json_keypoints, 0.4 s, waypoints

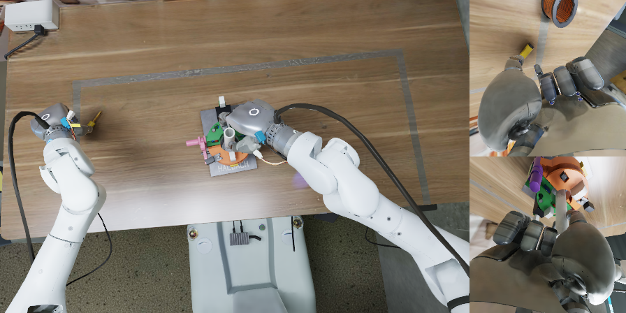R 511 24 173, -3 26 -96, -98 -21 -2, 24, tips -54 -144 235, -53 -176 234, -27 -142 136, -6 -143 132, 16 -145 128. L 618 441 61, 3 3 -100, 62 79 4, 29, tips -49 150 226, -47 187 227, -21 153 128, -1 156 123, 20 157 118. Camera 347 29 888, 16 -2 -99, -11 -99 0
{"right": {"points": [514.6, -7.0, 288.6, 532.2, 29.0, 173.3, 489.3, 20.0, 172.4], "thumb": [-54.2, -143.9, 234.7], "index": [-53.2, -176.1, 233.8], "middle": [-26.6, -141.8, 136.5], "ring": [-5.6, -143.4, 132.0], "little": [15.9, -145.1, 128.3]}, "left": {"points": [614.7, 437.6, 181.0, 633.3, 460.5, 62.1, 603.1, 422.1, 60.0], "thumb": [-48.5, 149.7, 226.1], "index": [-47.0, 186.8, 226.8], "middle": [-21.5, 153.3, 127.7], "ring": [-0.5, 155.8, 122.9], "little": [20.3, 157.1, 118.2]}}

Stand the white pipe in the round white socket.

{"right": {"points": [515.1, -7.0, 286.5, 525.8, 27.8, 171.2, 496.9, 21.8, 170.5], "thumb": [-54.2, -143.7, 234.7], "index": [-53.0, -175.6, 233.7]}, "left": {"points": [614.7, 437.9, 181.0, 634.1, 461.5, 62.2, 602.4, 421.2, 60.1], "thumb": [-48.6, 149.8, 226.1], "index": [-46.9, 186.3, 226.6], "ring": [-0.5, 155.8, 123.0]}}
